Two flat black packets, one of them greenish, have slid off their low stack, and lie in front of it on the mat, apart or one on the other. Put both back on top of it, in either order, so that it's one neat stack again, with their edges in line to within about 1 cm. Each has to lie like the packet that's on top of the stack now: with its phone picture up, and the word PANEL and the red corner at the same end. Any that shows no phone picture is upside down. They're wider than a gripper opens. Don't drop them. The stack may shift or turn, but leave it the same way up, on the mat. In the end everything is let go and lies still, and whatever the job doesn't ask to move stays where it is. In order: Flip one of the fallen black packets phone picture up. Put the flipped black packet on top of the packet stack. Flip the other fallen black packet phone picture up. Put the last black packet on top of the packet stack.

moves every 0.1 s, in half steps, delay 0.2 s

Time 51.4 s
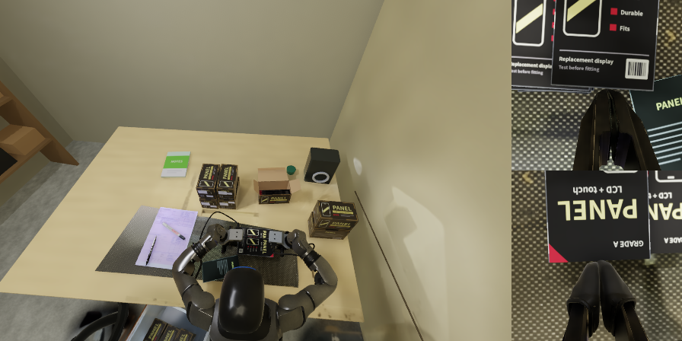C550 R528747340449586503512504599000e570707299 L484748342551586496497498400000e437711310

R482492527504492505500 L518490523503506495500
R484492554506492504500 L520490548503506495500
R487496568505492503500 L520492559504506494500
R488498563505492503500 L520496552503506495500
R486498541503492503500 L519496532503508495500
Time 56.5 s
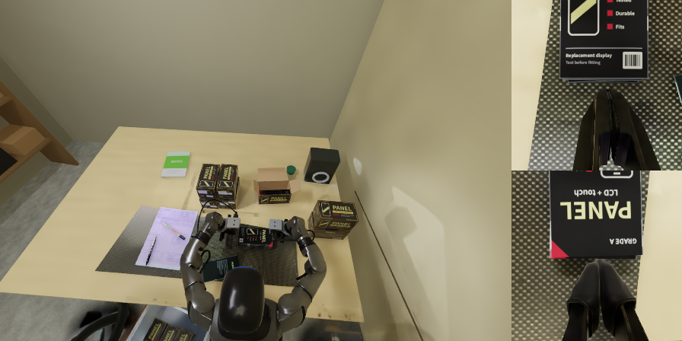C550 R528747354448586501507503600000e561704309 L480747355552585497495499400000e443706315

R451494468494496496500 L452498446494500500500
R452498470495496497500 L456498451494500500500
R447500467493494498500 L458496451493500498500e458478462
R442500465492494496500 L451498449493500498500e458472455
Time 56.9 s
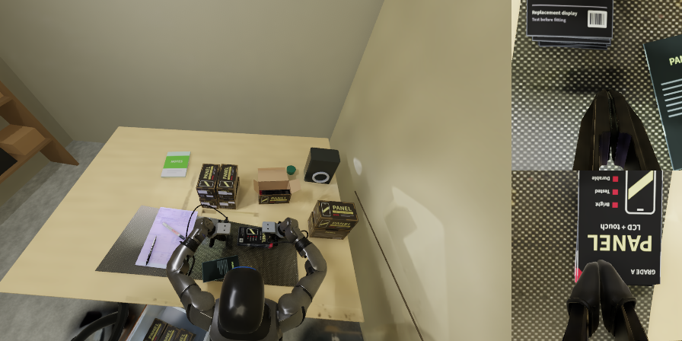C550 R520745349450586497503506600000e561703309 L470746347550586495496496400000e432705308

R447500469494496496500 L454504450492500501500
R449500467494496496500 L459506446491500499500
R444500466494494496500 L450504445492498501500
R449500469494494496500 L452502453494498500500
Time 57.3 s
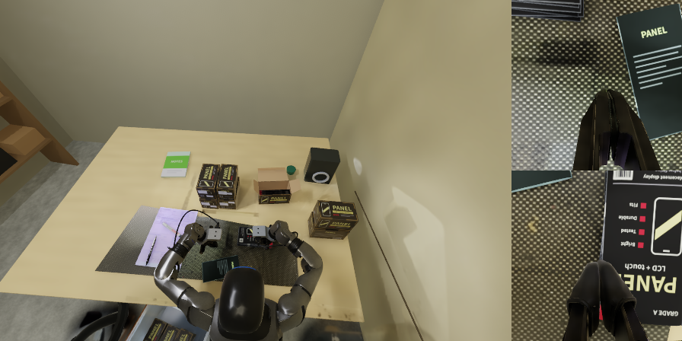C550 R510745344452587492499509600000e557703312 L461745339550586492497493400000e425701301

R452512470494496496500 L458510455
R452522472496496495500 L458520457495500497500
R453524474497496497500 L457524460
R474516486 L475514477
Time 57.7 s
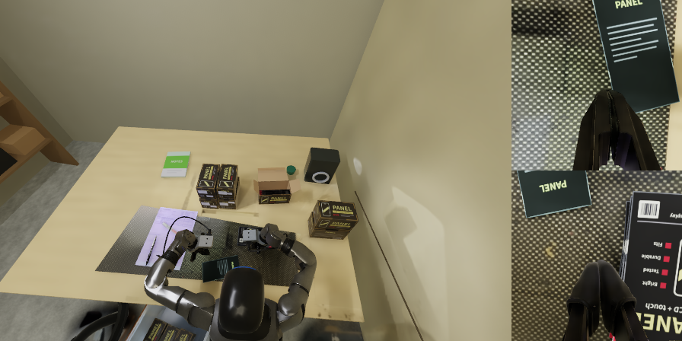C550 R500746338454588487495512599000e552704315 L452746330549587489498489401000e421698293

R481514487497500497500 L474514479498496501500
R480516486 L476516479
R478516484497498497500 L473518475494496502500
R484514491 L477514480
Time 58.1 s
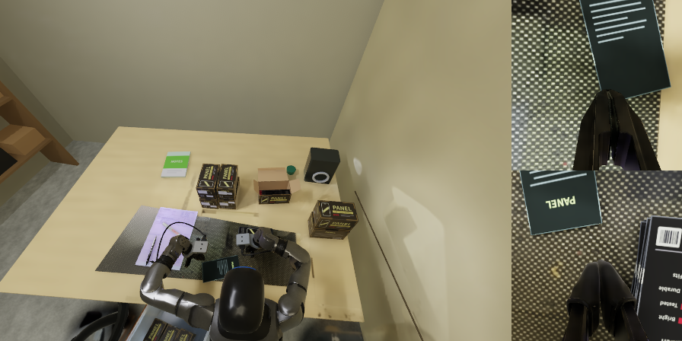C550 R495749335456588485494513599000e547706316 L447749326549586489497489401000e419696289

R487514492497500499500 L477512482
R489510493 L480512484496496501500
R492510494 L482510485496496501500
R492508494497500499500 L485508486496496501500
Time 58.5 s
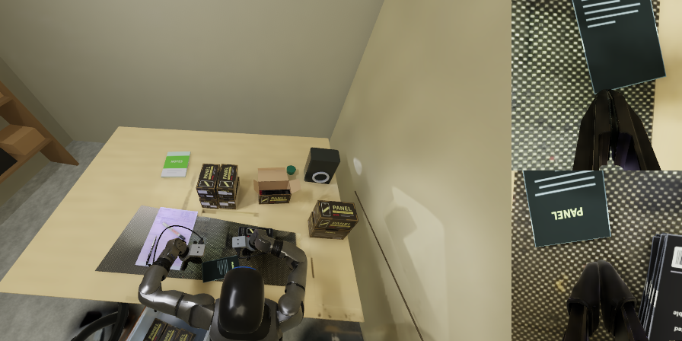C550 R491750333457589484492514599000e544707317 L444751323549586488497487401000e419695288

R491508492 L485508486496496501500
R492508494 L485510486496496501500
R492506494499498498500 L484510489496496501500
R494506496 L486508490496494501500
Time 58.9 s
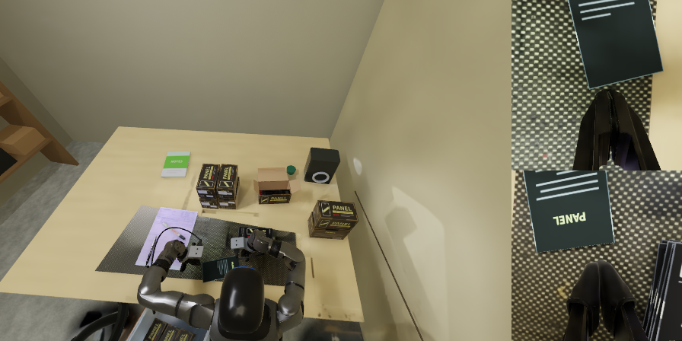C550 R490752332457589483492515599000e543708317 L443752322549586487497487401000e419695287

R499504498 L489506491496494501500
L491504492496496501500
L493504492
L491504492
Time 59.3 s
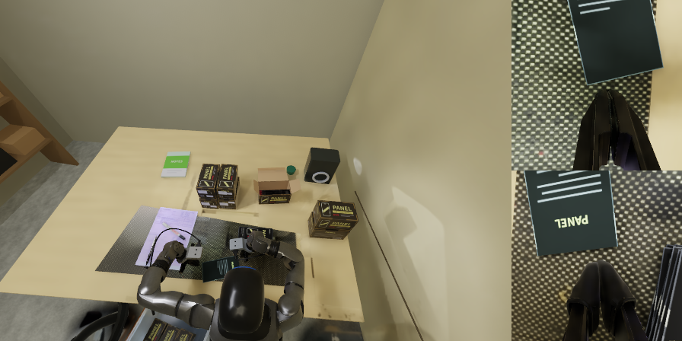C550 R489752331458589482492516598000e542708317 L442752322550586488498487401000e418695287

L491504492
L494502496
L497502497
hold
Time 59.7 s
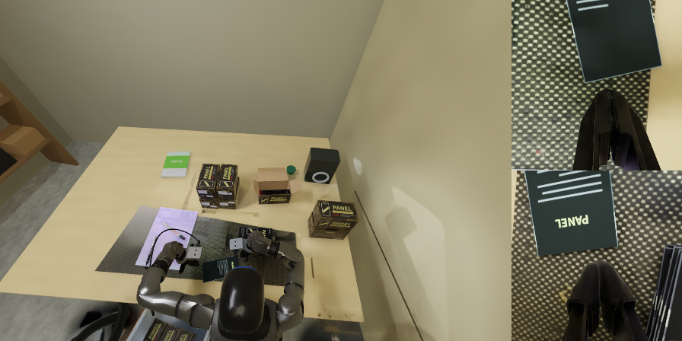C550 R489752331458589482492516598000e542708317 L442753321549586487499486401000e418695286

hold
hold
hold
R498510501 L502510499
